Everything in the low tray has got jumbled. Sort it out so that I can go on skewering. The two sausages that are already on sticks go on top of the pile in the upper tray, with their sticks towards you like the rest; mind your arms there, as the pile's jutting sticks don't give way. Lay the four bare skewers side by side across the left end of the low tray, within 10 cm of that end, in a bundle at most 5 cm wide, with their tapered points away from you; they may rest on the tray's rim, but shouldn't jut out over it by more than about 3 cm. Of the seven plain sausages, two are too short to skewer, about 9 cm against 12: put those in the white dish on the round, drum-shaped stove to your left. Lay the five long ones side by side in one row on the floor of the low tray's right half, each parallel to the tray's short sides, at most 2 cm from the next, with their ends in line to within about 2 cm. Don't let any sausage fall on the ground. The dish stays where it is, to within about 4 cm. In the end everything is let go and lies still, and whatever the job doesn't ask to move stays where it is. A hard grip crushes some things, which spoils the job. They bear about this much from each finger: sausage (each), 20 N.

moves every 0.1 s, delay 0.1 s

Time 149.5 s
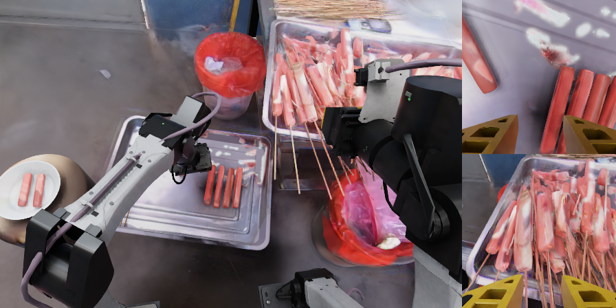C562 R551590320492552585600502508026 L486668334511596525598484516032

L454503527500470516500
L469500514501480511500
L479499508501487508500
L484501503500492506500
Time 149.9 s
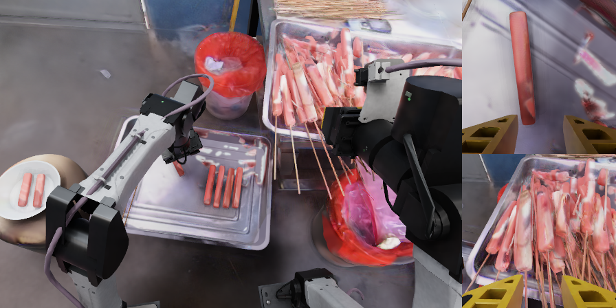C562 R551590320492552585600502508026 L476669342493597523592497540032

L485502501500494505500
L486503500500495504500
L487503500499495504500
L489503499499496503500
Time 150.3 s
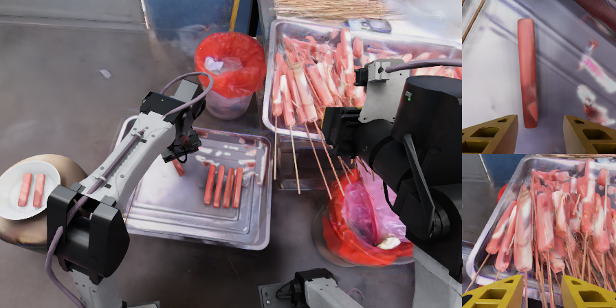C562 R551590320492552585600502508026 L475668343490597524590499543032

L492503499499498503500
L496502499
L498503499
L499503498
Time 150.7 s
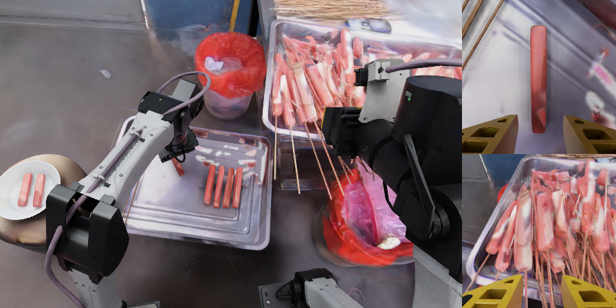C562 R551590320492552585600502508027 L472668343487596523589501546032

L500503498
L500502498
L500502498
L500502498
L500502499
L500502499
L500502499
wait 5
L500505501
L499510502
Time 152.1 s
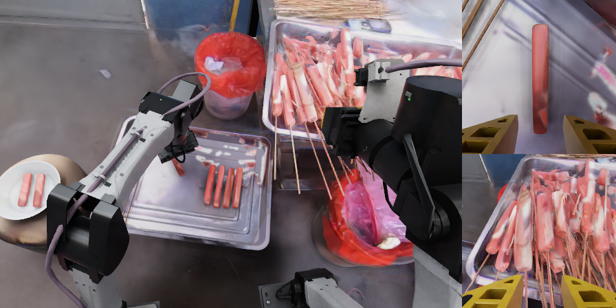C562 R551590320492552585600502508027 L472669342486596522589502546032

L498519505
L497526508501499499500
L496528508
L497527507
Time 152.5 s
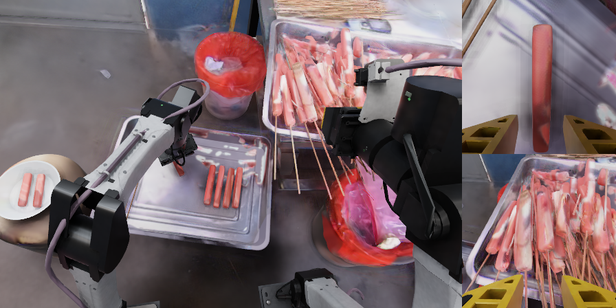C562 R551590320492552585600502508027 L471676344486596522588502547032

L499519506
L500513505
L501507504
L501504504
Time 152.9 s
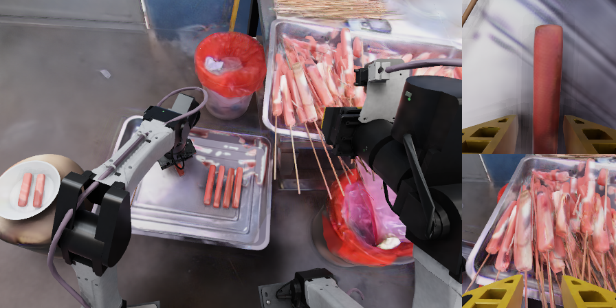C562 R551590320492552585600502508027 L470683344485597521588503547032

L502501504
L502500504
L503500504
L503499504
L503499504
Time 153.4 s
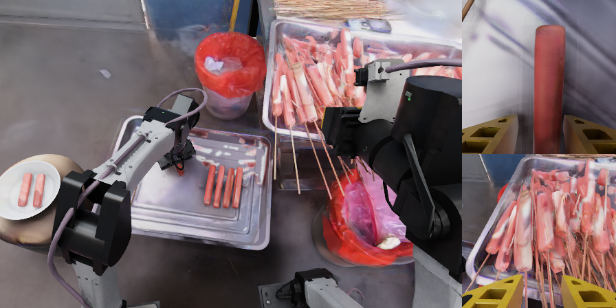C562 R551590320492552585600502508027 L470684345485597521588503547032

L502499503
L502499502501501499483
L502499501501500499483
L501499501500500499491
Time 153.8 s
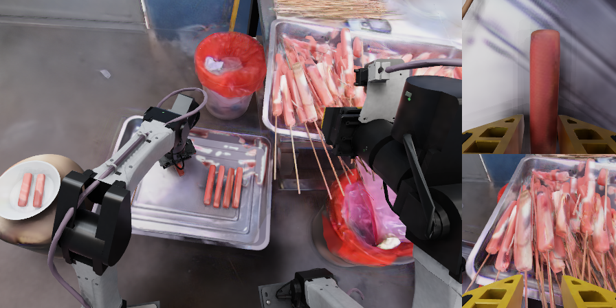C562 R551590320492552585600502508027 L470684345486596522588502547019

hold
hold
hold
L501499500500500500495
L501499500500500500495
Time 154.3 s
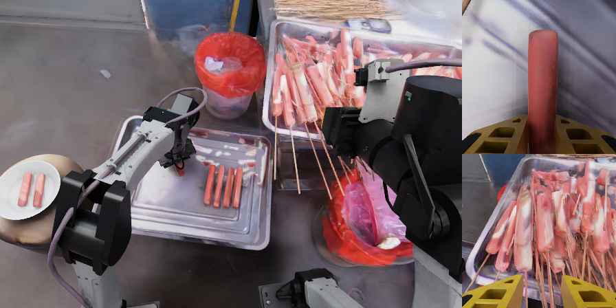C562 R551590320492552585600502508027 L470684346486597522588502547014

L501495500
L501491500500500500508
L502480500501501499500
L504470501502503498500
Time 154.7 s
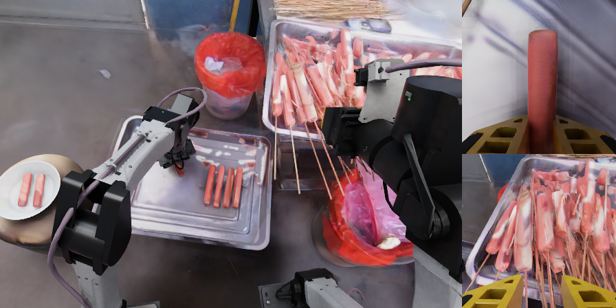C562 R551590320492552585600502508027 L470684345486597522588502547013

L516466493505513493500
L526465484507522487500
L540469467507535480500
L551476453504545475500
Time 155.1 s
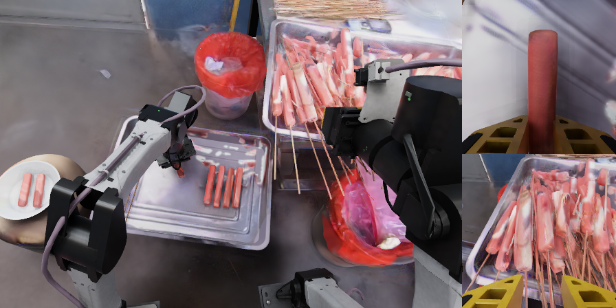C562 R551590320492552585600502508027 L473678341495597523593496536013

L552492453501544477500
L548504459499539480500
L535512472499527487500
L524514482501517492500
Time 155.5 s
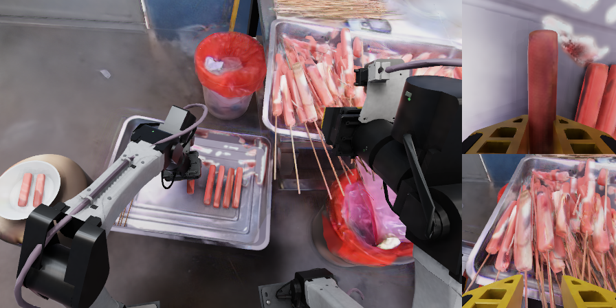C562 R551590320492552585600502508027 L484677331522595521597477503013

L517508490502510495500
L511506492501506497500
L508501494501504497500
L507500494501503498500
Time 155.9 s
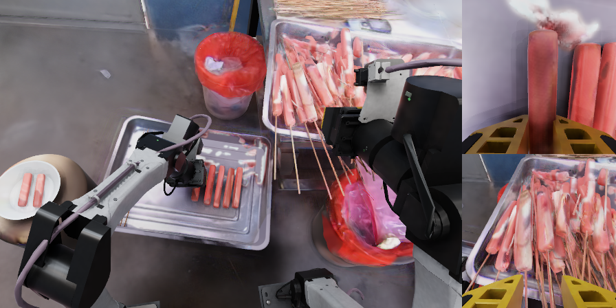C562 R551590320492552585600502508027 L489682328530594518595472491013

L507499494501502498500
L506498495
L506497495
L506497495
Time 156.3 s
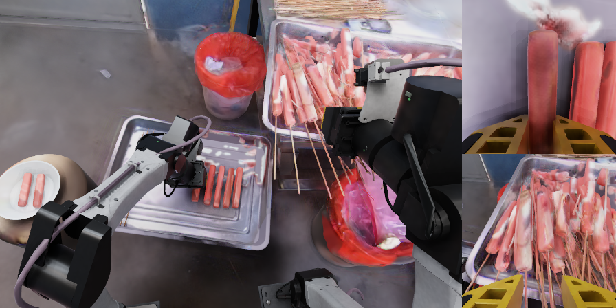C562 R551590320492552585600502508027 L489683327530594518595471491013

L506496496
L504494498
L502494499
L501494500
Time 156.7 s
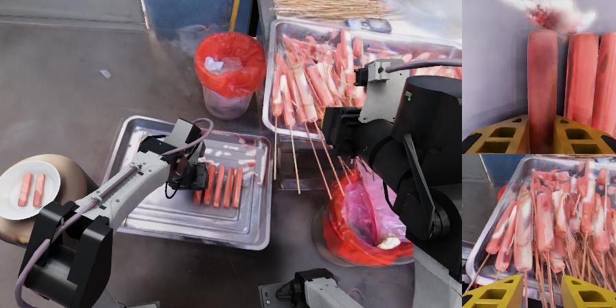C562 R551590320492552585600502508027 L490683326531594517595470489014

L500497500
hold
hold
hold
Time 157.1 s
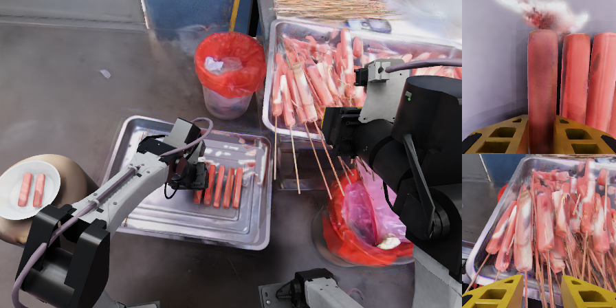C562 R551590320492552585600502508027 L490682326532593518595470489014

L500499500500500500514
L500499500500500500508
L500496500
L500494499
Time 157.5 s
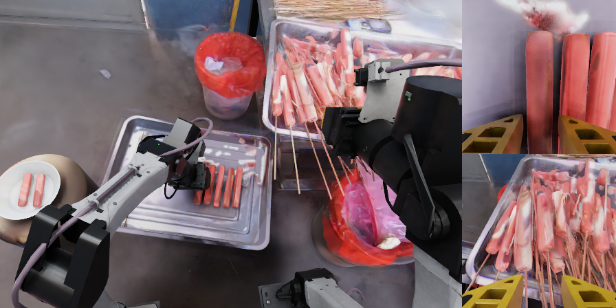C562 R551590320492552585600502508027 L490682326532593518595470489023

L500486497
L500478496
L496468496503500501500
L492461498507499502500
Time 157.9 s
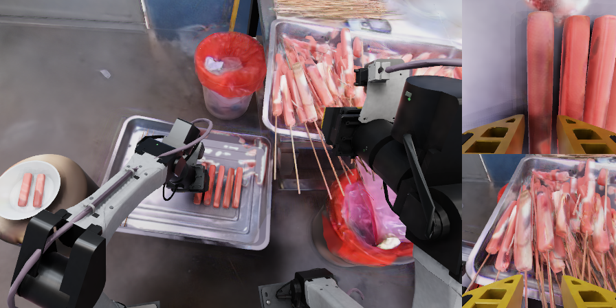C562 R551590320492552585600502508027 L489680323531594515595471489022

L478458494513497505528
L465460490518496509528
L449466482521494514513
L437475476521493519500
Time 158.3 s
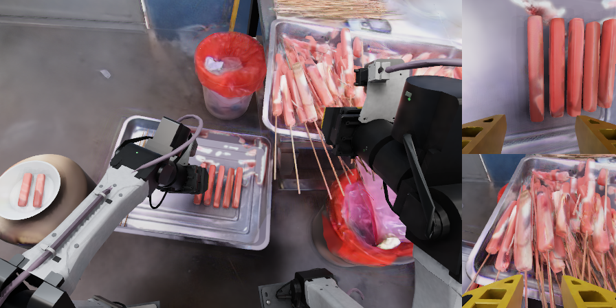C562 R551590320492552585600502508027 L485665318530591529595473486049

L435481478520494520500
L435483482520494520500
L448490488514495518500
L460495492509497516500
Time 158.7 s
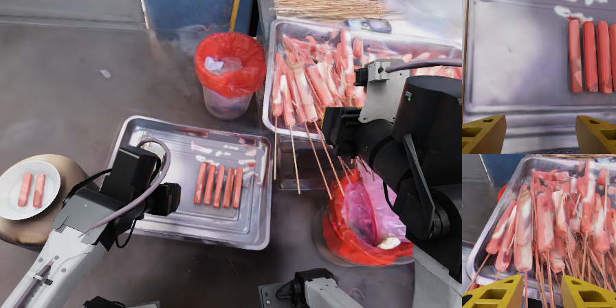C562 R551590320492552585600502508027 L469656309517584552598489486049

L474502498503498512500
L482507500500498509500
L487508501498498507500
L488507502498497506500
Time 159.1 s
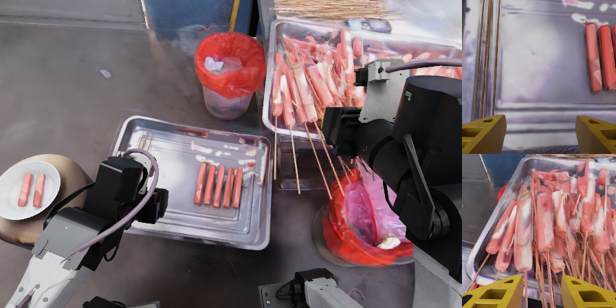C562 R551590320492552585600502508027 L463654307511581558599496486049

L489506502498497505500
L489505502498497505500
L492505502498498504500
L495505501498498503500
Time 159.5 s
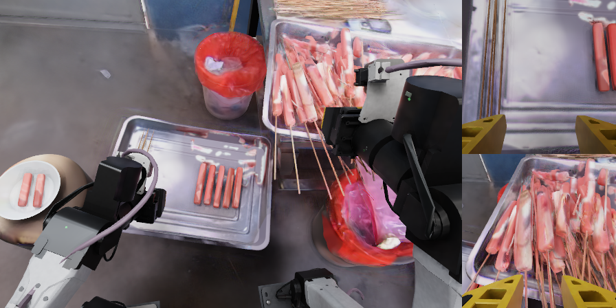C562 R551590320492552585600502508027 L462655307508581558599499487049

L497503501
hold
hold
hold
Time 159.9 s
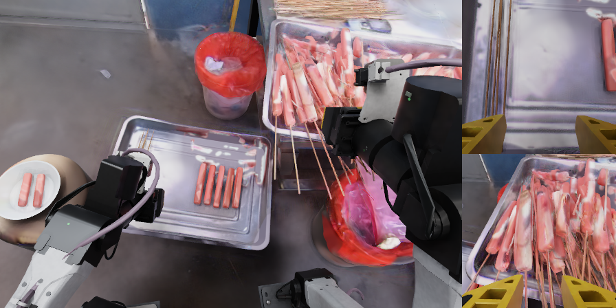C562 R551590320492552585600502508027 L460656307505582557599501489049

hold
hold
hold
hold
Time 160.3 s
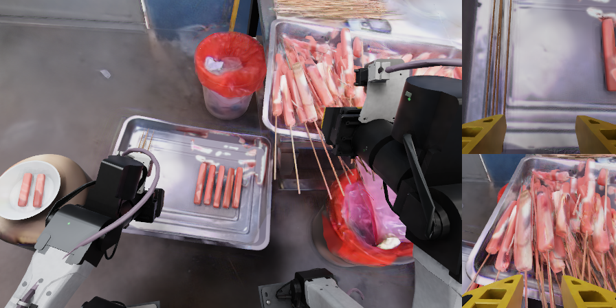C562 R551590320492552585600502508027 L460656307505582557599501489049

hold
hold
hold
hold
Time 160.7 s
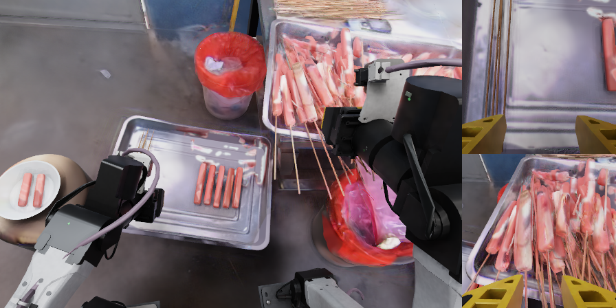C562 R551590320492552585600502508027 L460656307505582557599501489049

hold
hold
hold
hold
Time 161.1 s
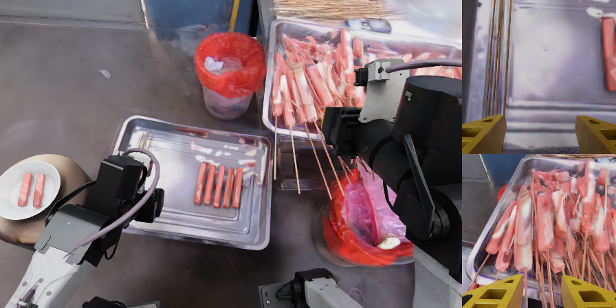C562 R551590320492552585600502508027 L460656307505582557599501489049

done
